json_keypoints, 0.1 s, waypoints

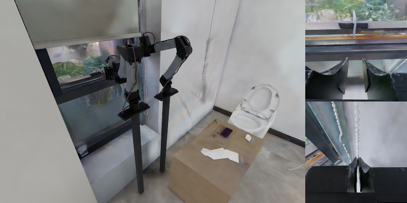R 328 -240 1264, 75 -63 -20, -65 -76 -2, 3. L 369 127 1163, 100 -4 -3, -4 -100 0, 30. Camera -634 633 1572, 60 -61 -52, -71 -70 0
{"right": {"points": [238.2, -164.4, 1288.5, 335.5, -231.3, 1264.2, 320.8, -248.6, 1263.8]}, "left": {"points": [249.2, 131.5, 1166.6, 368.0, 101.4, 1162.4, 370.1, 151.8, 1162.6]}}

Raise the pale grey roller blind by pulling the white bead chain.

{"right": {"points": [236.4, -165.1, 1284.0, 332.2, -232.7, 1256.6, 319.3, -248.0, 1256.7]}, "left": {"points": [249.2, 131.5, 1166.6, 368.1, 101.5, 1162.4, 370.1, 152.1, 1162.6]}}
